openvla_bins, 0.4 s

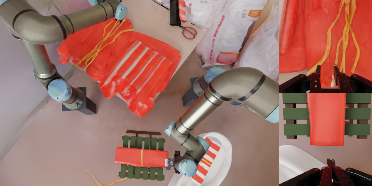R 226 429 1042, 1 28 96, 7 -96 28, 1. L -143 -505 1128, 1 28 96, -89 -44 14, 29. Camera 1514, -1 -28 -96

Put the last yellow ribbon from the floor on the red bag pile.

128 128 128 128 128 128 5 118 210 89 128 121 103 86
